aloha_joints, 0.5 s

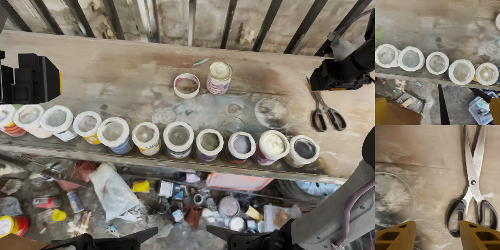R joints -26 119 104 -66 -4 -26, 396 -393 114, 17 0 -99, 0 -100 0, 39. L joints 13 77 98 -85 7 11, 273 252 312, 45 -2 -89, 0 -100 2, 94. Camera 78 3 584, 41 -3 -91, -3 -100 2
[0.229, 1.351, 1.706, -1.476, 0.130, 0.198, 1.00, -0.461, 2.081, 1.809, -1.152, -0.068, -0.456, 0.42]

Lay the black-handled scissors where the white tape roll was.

[0.229, 1.351, 1.706, -1.476, 0.130, 0.198, 1.00, -0.541, 2.163, 1.900, -1.163, -0.097, -0.572, 0.42]
